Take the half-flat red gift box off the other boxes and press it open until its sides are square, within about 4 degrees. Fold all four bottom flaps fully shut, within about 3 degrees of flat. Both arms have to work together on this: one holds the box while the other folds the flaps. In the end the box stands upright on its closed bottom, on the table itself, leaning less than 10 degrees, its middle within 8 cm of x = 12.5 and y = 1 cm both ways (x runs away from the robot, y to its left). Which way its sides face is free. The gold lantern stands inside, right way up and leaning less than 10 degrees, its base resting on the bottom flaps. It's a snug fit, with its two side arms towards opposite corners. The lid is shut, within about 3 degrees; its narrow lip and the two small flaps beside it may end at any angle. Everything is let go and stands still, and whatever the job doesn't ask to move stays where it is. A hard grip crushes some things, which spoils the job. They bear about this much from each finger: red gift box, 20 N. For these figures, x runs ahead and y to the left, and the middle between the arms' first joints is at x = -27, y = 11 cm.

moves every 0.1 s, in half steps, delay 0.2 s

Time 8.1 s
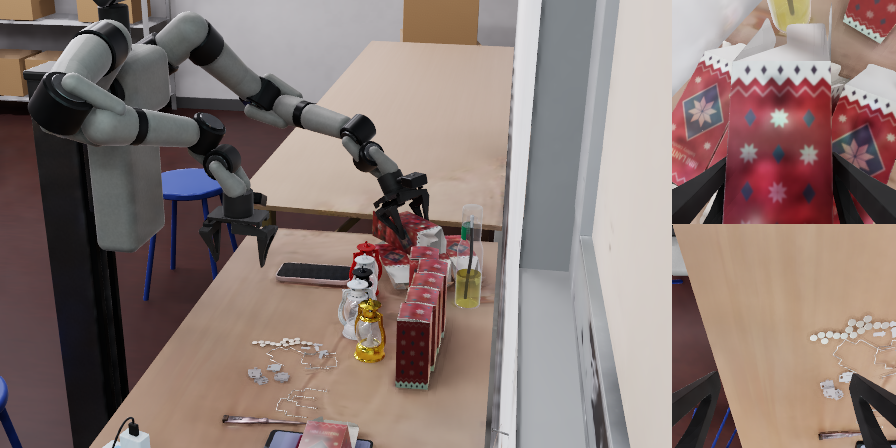C522 R454680642498600499597502474089e391592603 L543693709539581456415513448060e456631776

L502498500500500498493
L502498501500500500495
L500500502500500500495
L501496498500500498506
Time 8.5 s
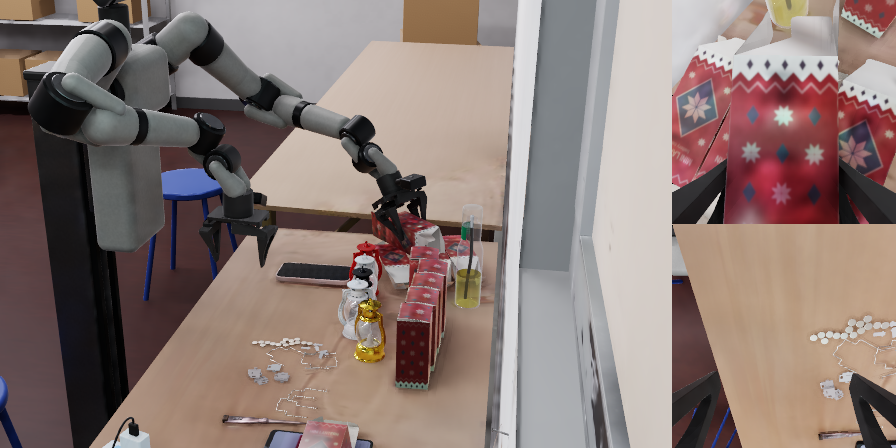C522 R454680642498600499597502474089e390592603 L543693709539581456415513448058e455631776

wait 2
R512498507510498491491 L496470501
R522494515520496481491 L493440504
R519494512518496483494 L497440503
R514498513520496483490 L499434502499504494500
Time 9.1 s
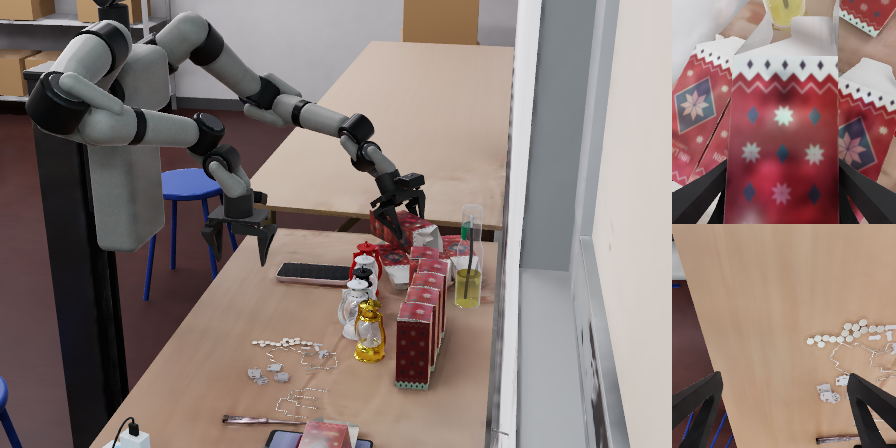C522 R458679644505600505597496476079e388592603 L540690709537582456415511449058e455629778

R523494519525494477490e475472506 L484436500499508494500
R527492518529494474485e477470508 L467442494498514492500
R531490515528496472491 L461450491499520488500
R538484513528496470485 L450470488496528484500
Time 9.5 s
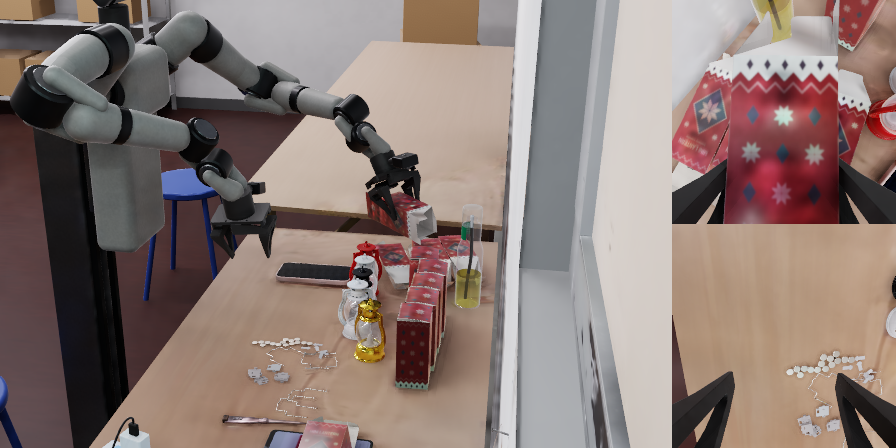C522 R460680649517596524597488479065e383589602 L537679709538580453413514453058e453624784

R533488516528496472490 L440484484496532483500
R527496516529496474484 L432502484497534486500
R527494518529494474490 L435498481496534484500
R529492517529494474484 L441494478496534483500
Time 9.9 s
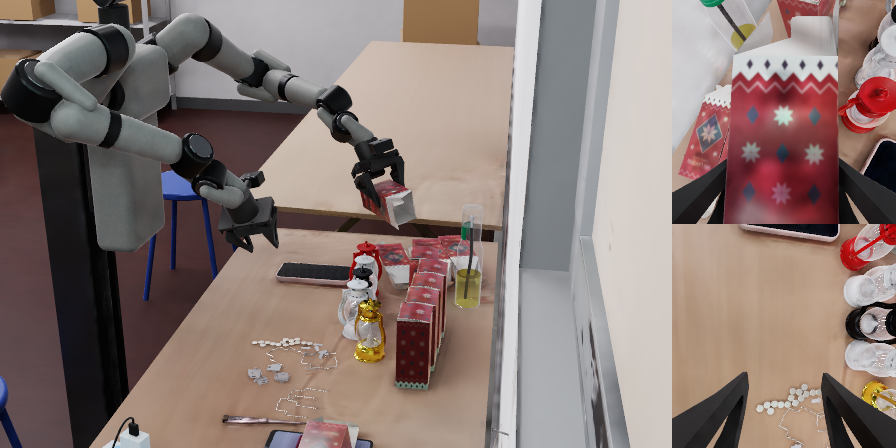C522 R467676653535583543594471480045e381588602 L527673706537573443407524471058e448619791

R531492517529496474490 L440498476496534484500
R530492521531496474485 L440504474496536484500
R531492525531494474491 L441504471496536483500
R529492526531492474485 L441508469496534484500
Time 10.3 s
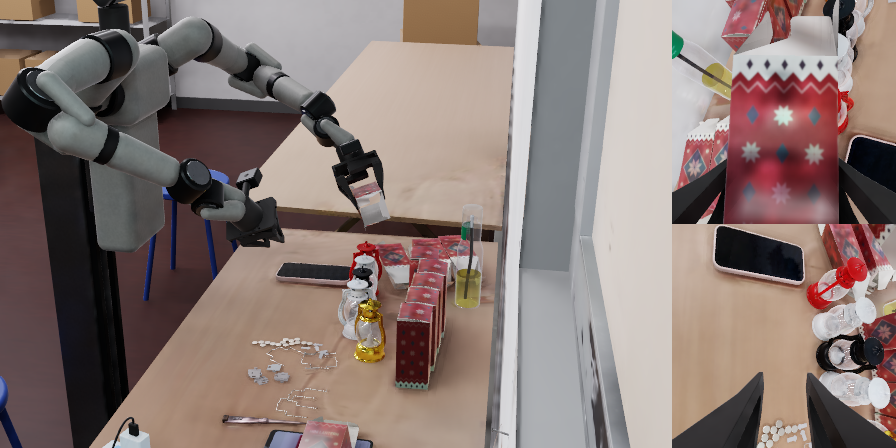C522 R473674655547565559588458476025e382593601 L516672701531566432407536492058e443617796

R531492525531492474490 L442508467496534484500
R529492524529494474484 L449508468496534484500
R522496523523494478490 L458508471497528488500
R517496520518496483500 L467510477498522490500
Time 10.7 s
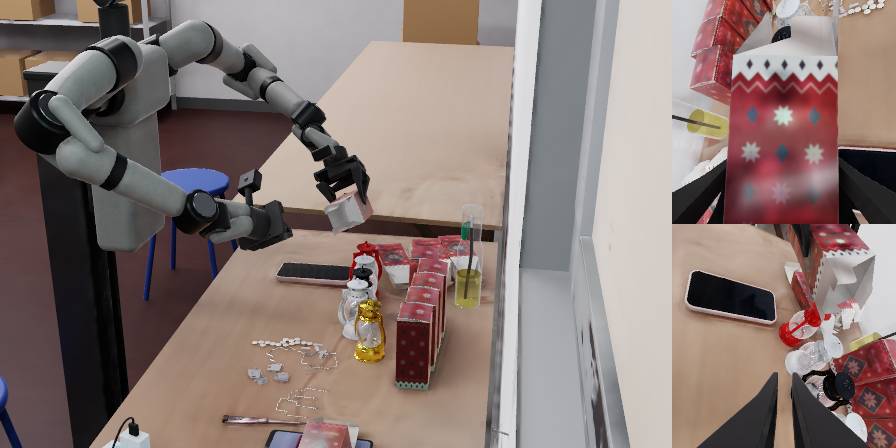C522 R479671659554542573581449470000e386602600 L506673695523561424413548512058e441617798

R512496514512498491500e517520504 L480506484499514494500
R506496507505498495500 L482504486497512497500
R501498504 L484504485499512496500
R505492503 L484506485499512496500
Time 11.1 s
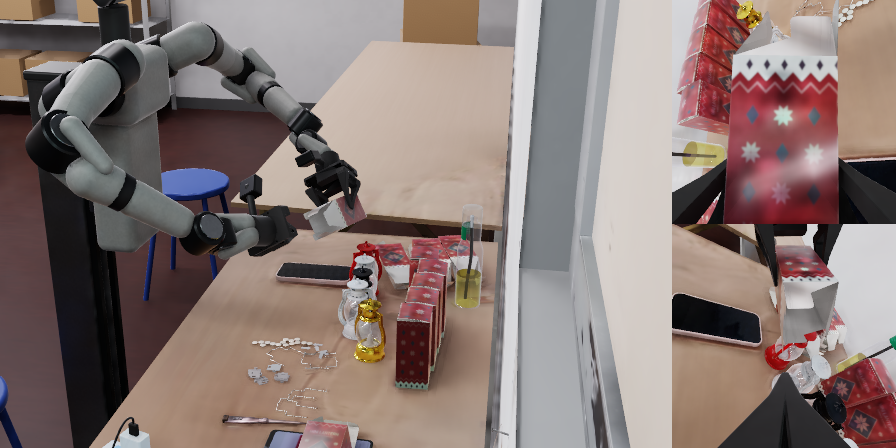C522 R480672661555533577578447467000e389608601 L501674693518559421417552521058e440619798

R505494503 L484504487499510496500
R505494503 L487504491499508496500
R502496501 L487504491500508498500
L489504488498508499500
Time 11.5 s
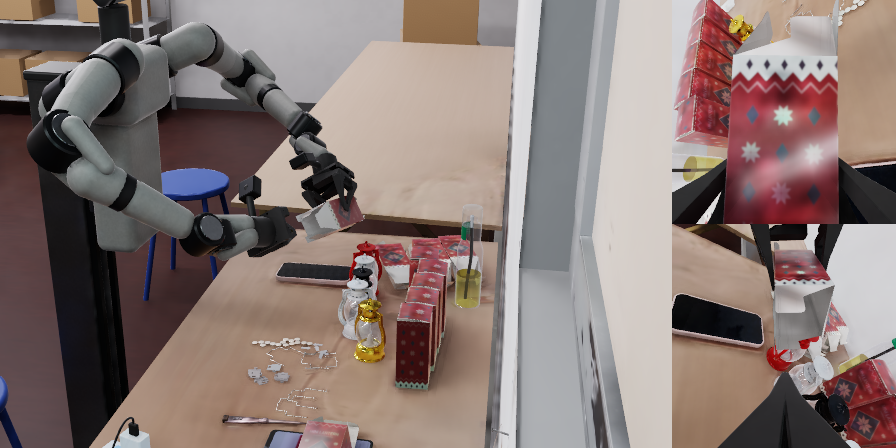C522 R481672662555532577578446467000e389608601 L499675691515558420421555526058e441620798

L489504490500508498500
L490504492500506498500
L494502493
L496500493
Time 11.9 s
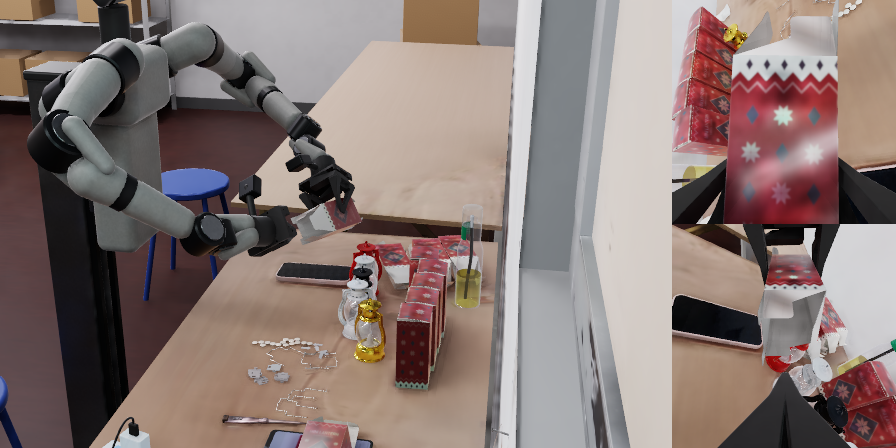C522 R481671662555532577577446468000e389608601 L497676690513557419423557528058e441621797

L497500495
L497500497
L497500497
hold
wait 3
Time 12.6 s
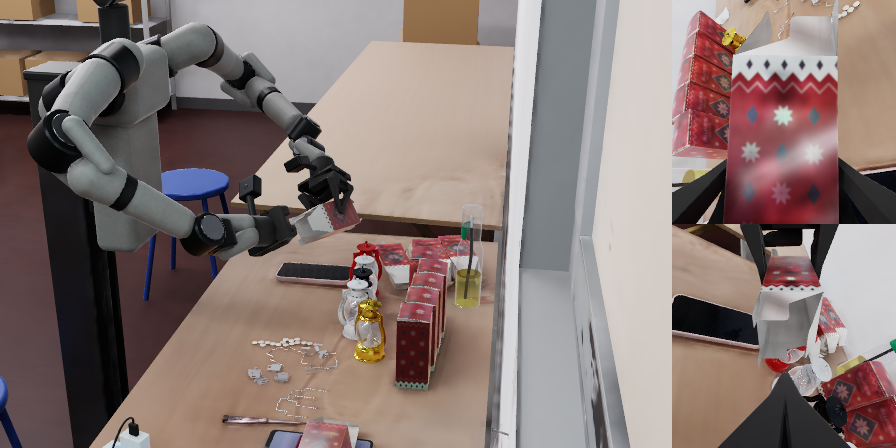C522 R481671662555532577577445468000e389608601 L496676689512557419423557529058e441622797

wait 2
R492516525
R479530549
R470542563
R484538566503498505500
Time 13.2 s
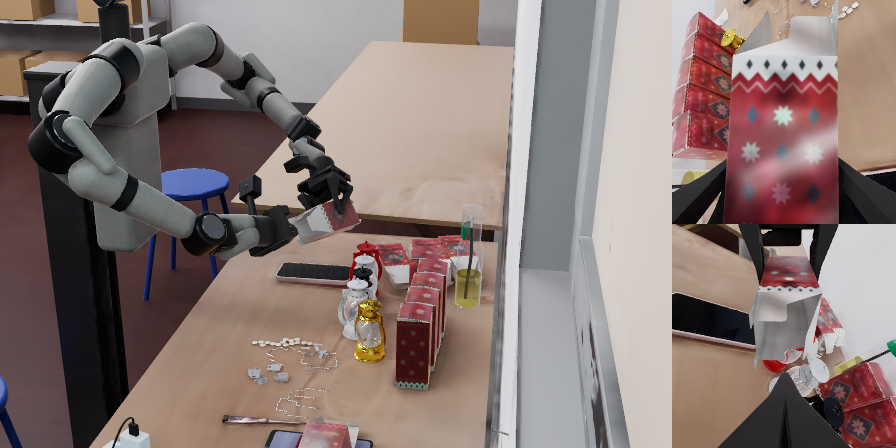C522 R481672664556531576575443468000e390609601 L496676689512557419423557529058e441622797

R510526557
R525504535
R528490512
R533486502
